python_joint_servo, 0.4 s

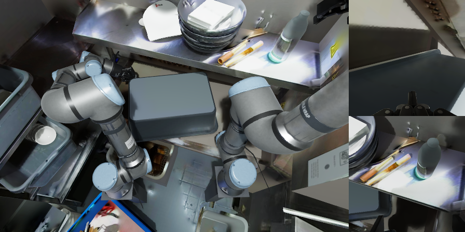R joints 10 -95 18 -18 -63 -78, 282 -431 739, 46 1 -89, -2 -100 -2, 88. L joints -65 -110 -100 -86 43 33, 586 210 163, 4 -79 -61, 2 -61 79, 0. Camera -172 -11 1067, 48 0 -88, -2 -100 -1
right.servo_j([0.180, -1.651, 0.318, -0.314, -1.102, -1.354])
right.gripper.move(0.088)
left.servo_j([-1.143, -1.911, -1.753, -1.498, 0.748, 0.580])
left.gripper.move(0.000)

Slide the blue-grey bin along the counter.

left.servo_j([-1.215, -1.560, -2.044, -1.219, 1.078, 0.221])
